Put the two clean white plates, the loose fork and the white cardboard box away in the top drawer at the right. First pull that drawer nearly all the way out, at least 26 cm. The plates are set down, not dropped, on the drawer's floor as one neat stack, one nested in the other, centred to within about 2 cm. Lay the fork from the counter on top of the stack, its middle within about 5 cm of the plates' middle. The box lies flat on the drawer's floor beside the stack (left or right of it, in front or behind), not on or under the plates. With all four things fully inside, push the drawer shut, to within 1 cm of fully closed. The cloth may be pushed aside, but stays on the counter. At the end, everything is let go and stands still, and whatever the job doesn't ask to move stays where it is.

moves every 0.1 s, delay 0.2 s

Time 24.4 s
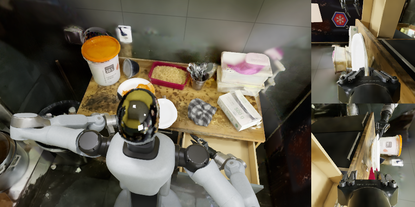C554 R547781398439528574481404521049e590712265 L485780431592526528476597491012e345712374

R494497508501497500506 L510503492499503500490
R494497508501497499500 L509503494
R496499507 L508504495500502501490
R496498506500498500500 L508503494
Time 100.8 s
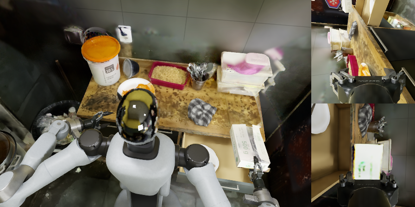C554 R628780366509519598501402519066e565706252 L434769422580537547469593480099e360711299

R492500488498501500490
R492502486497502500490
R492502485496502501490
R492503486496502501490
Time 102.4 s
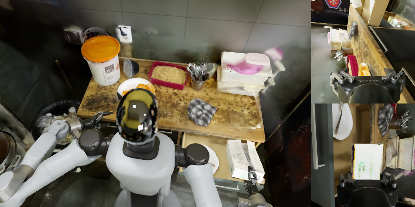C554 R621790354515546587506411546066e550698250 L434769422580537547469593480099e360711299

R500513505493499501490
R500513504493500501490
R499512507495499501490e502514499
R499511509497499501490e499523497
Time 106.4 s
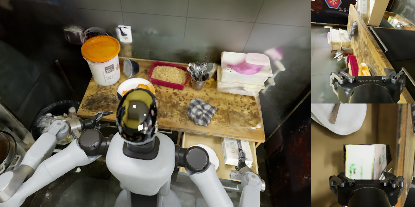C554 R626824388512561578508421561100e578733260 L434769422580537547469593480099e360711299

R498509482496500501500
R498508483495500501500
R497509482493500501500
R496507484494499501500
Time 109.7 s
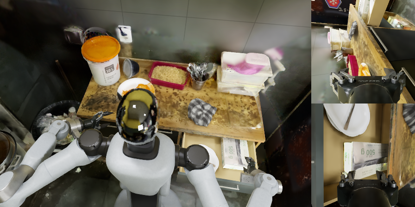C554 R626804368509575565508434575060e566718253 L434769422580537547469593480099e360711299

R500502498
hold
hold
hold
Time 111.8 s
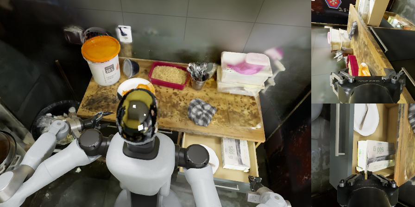C554 R628802348508574567507433574007e553713249 L434769422580537547469593480099e360711299

R499501488502499500493
R500501485e497488500
R499501484501501500500
R499501484501501500500
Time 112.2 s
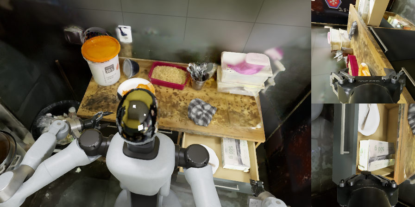C554 R628802343508573568506431573000e552709249 L434769422580537547469593480099e360711299

R499501485502500500500
R499502485
R499508488502500500500
R499512493
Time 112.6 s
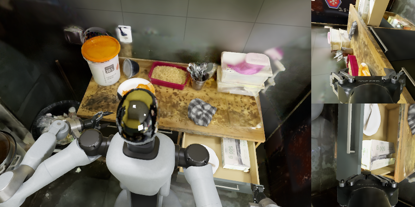C554 R627803336508571570506430571000e551704249 L434769422580537547469593480099e360711299

R499514496503501500500
R500512497504501500500
R500511497503500500500e509499501
R501512499503500500500e513496502
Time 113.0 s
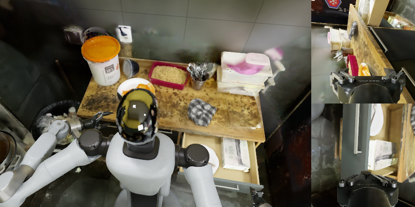C554 R627807334508569572506428569000e552705249 L434769422580537547469593480099e360711299

R500515501
R500516502502500500500
R501513505503500499500
R502514505503501499500e514502503
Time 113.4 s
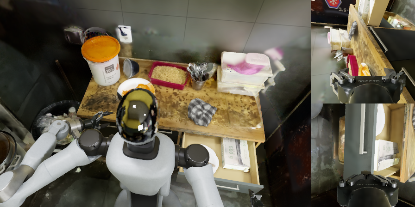C554 R627812333508567574506426567000e555706250 L434769422580537547469593480099e360711299

R502514505e518499504
R499511502501499501500
R501506507
R503505513502500500500
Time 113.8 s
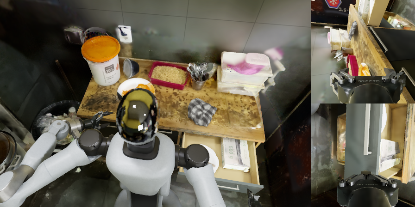C554 R627818335509565576505424565000e559708250 L434769422580537547469593480099e360711299

R503504515e513501504
R503502515502500500500e514498504
R502500517
R502499519502500499500
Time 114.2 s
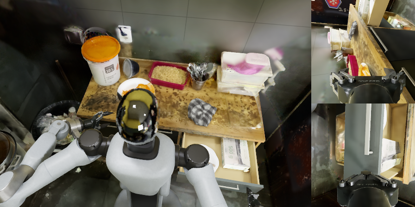C554 R628820338509564576506423564000e562710251 L434769422580537547469593480099e360711299

R502498521
R501497519503499500500
R501497520503499500500
R502497520503500500500
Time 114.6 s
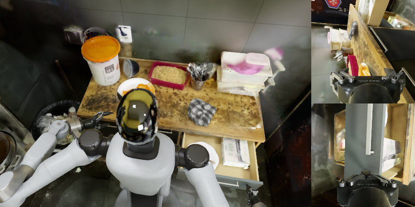C554 R629821343510563577505423563000e565710252 L434769422580537547469593480099e360711299

R502497521e511502504
R502497521e511502504
R502497521503499499500
R502497520503499499500
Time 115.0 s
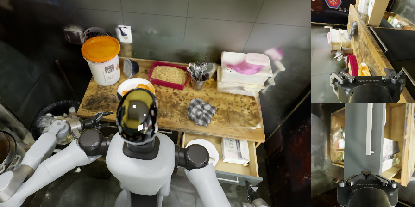C554 R630821348510562578506422562000e568712253 L434769422580537547469593480099e360711299

R502497521
R501497516
R501497516
R502497518503500500500
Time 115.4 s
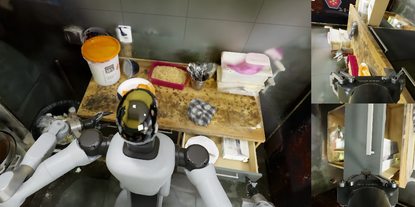C554 R631821354510561579505421561000e570714254 L434769422580537547469593480099e360711299

R502496521503500500500
R502496521
R502496521503499499500
R502496521503499499500
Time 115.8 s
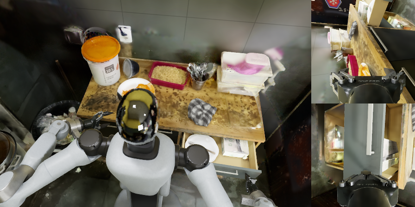C554 R631821359510560580506420560000e572716255 L434769422580537547469593480099e360711299

R503496521
R502497517
R502497517
R502497518503500500500
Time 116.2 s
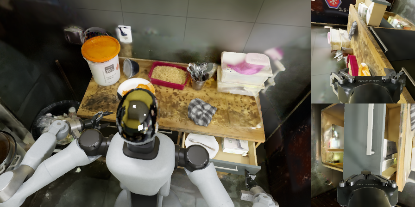C554 R632821366510559580505419558000e575718256 L434769422580537547469593480099e360711299

R502496520503500500500
R502496520e512502506
R502497520502499499500e513501507
R502497520
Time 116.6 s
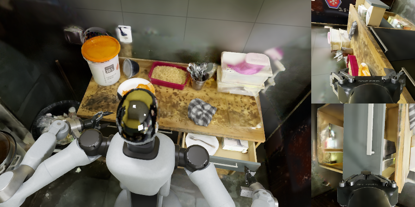C554 R633821370510557581505418557000e577720258 L434769422580537547469593480099e360711299

R502497520503500500500
R501497516
R501497515
R502497516
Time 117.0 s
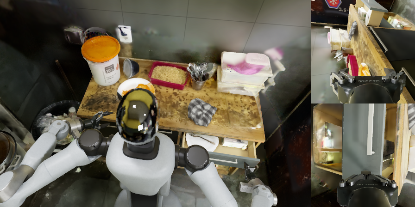C554 R634821376510556582505417556000e581721260 L434769422580537547469593480099e360711299

R503497520502499499500
R502497520
R502497520503500500500
R502497519
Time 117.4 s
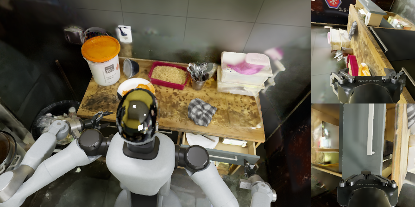C554 R635821381510555583504417555000e584724262 L434769422580537547469593480099e360711299

R502497519
R502497515
R502497515502499499500
R502497517
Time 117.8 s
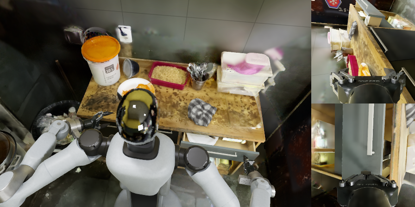C554 R636821387510554584505416554000e587726264 L434769422580537547469593480099e360711299

R502497519502500500500
R502497519
R502497519503500500500
R503497519
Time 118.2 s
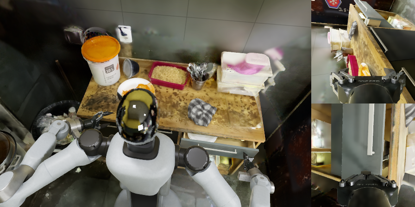C554 R636821392510553584505415553000e589728266 L434769422580537547469593480099e360711299

R502497518e511503509
R502497514
R502497513502499499500
R502497514
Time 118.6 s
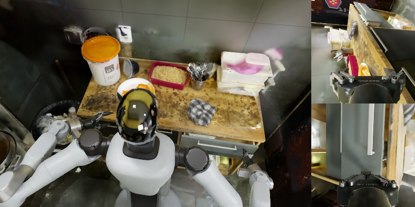C554 R637821398510552585505414551000e593730269 L434769422580537547469593480099e360711299

R502497514
R502497513
R502497512
R501497511
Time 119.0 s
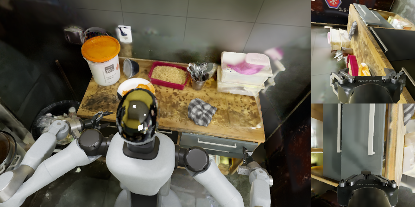C554 R638821402510551586504414550000e595731272 L434769422580537547469593480099e360711299

R501497510
R501497509
R501497509
R501497509
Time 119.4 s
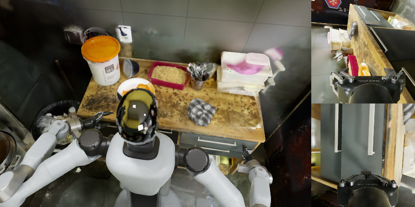C554 R638821405510551586504414550000e596732273 L434769422580537547469593480099e360711299

R501497507
R501497507
R501497507
R501497508
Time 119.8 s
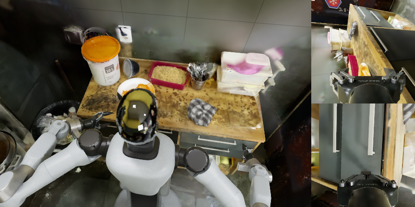C554 R639821407510550586504414550000e598732275 L434769422580537547469593480099e360711299

R501497508
R501497509
R501497508
R501497508
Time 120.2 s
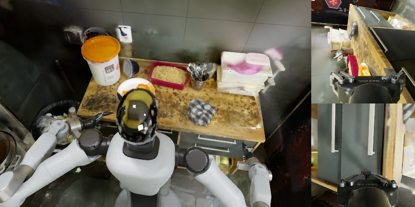C554 R639821409510551586504414550000e599733276 L434769422580537547469593480099e360711299

R501497508
R501497507
R500497505
R500497504
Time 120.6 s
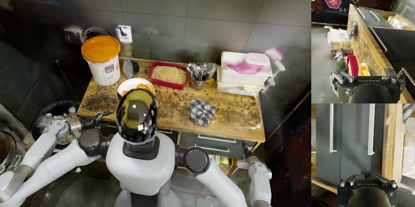C554 R639821410510551586504414550000e599733277 L434769422580537547469593480099e360711299

R500497503
R500497503
R500497503
R500497503
R500497503
R500497502
R500498502
R500498501
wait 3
R499497495500500500514
R498495490500500500507
R498495485499500500505
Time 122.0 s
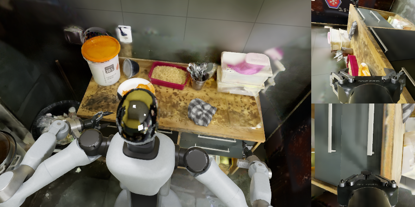C554 R639820411510550586504413550001e599733276 L434769422580537547469593480099e360711299

R498498482497501500500
R498499481497501501500
R498499482497500501500
R499500483497500500500
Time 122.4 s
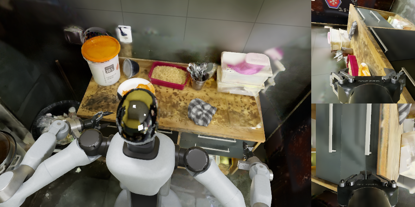C554 R638817407510550586504414550005e597731273 L434769422580537547469593480099e360711299

R499501487
R498498488497500501536
R498494488497500501536
R499491488497501500526
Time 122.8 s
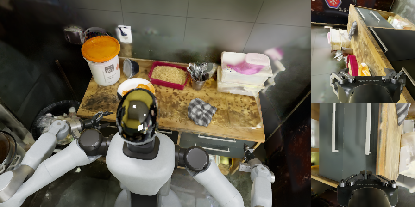C554 R638815403509552585504415552009e594728270 L434769422580537547469593480099e360711299

R499492487497501500508
R499491487497500500500
R499492487497500501500
R499492488497500501500
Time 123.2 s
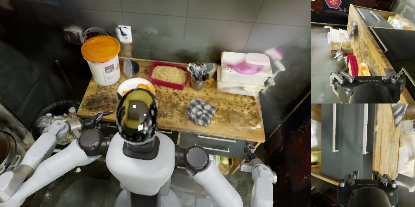C554 R637810400510554584504416554039e591725267 L434769422580537547469593480099e360711299

R499496490
R500500493
R500504494
R500505495
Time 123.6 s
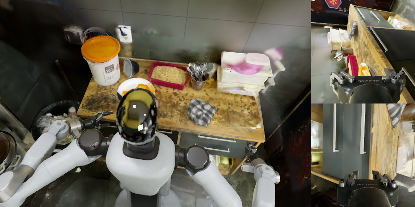C554 R637806397509555583504417555039e589723265 L434769422580537547469593480099e360711299

R500505495
R500505495
R500504496
R500502497
R501501498
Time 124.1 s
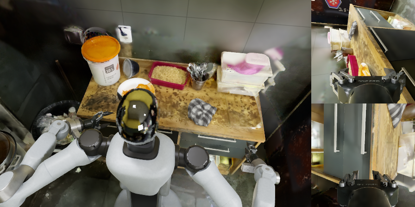C554 R637806397509556582505417556039e589722265 L434769422580537547469593480099e360711299

hold
hold
hold
hold
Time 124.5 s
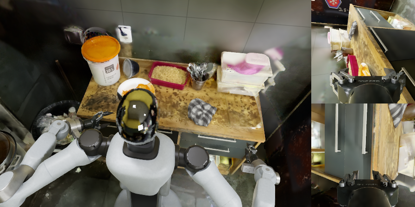C554 R637807396509556582505417556039e589722265 L434769422580537547469593480099e360711299

hold
hold
hold
hold
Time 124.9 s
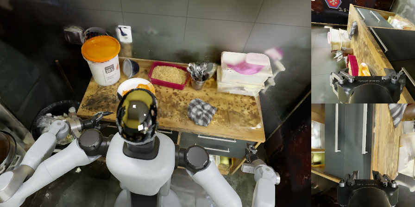C554 R637807396509556582505417556039e589722265 L434769422580537547469593480099e360711299

hold
hold
hold
hold
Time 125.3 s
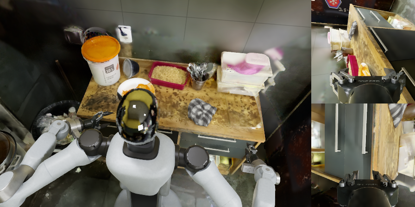C554 R637807396509556582505417556039e589722265 L434769422580537547469593480099e360711299

hold
hold
hold
hold
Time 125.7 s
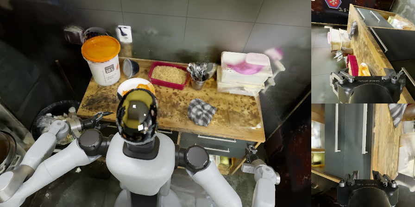C554 R637807396509556582505417556039e589722265 L434769422580537547469593480099e360711299

done
